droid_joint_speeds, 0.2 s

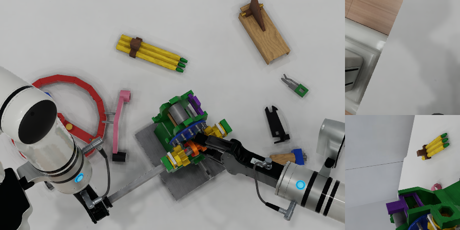R joints 22 100 -160 -57 31 -41 107, 340 -7 102, 53 82 -22, -22 -12 -97, 27. L joints -43 -98 108 80 -62 -104 -156, 260 173 107, -23 -11 -97, 87 43 -26, 15. Camera 165 64 935, 27 -3 -96, -11 -99 0

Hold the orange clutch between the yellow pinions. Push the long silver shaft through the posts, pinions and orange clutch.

[0.00, 0.00, 0.00, 0.00, 0.00, 0.00, 0.00, 1.00, -0.19, -0.08, 0.00, -0.25, -0.01, 0.01, 0.00, 1.00]
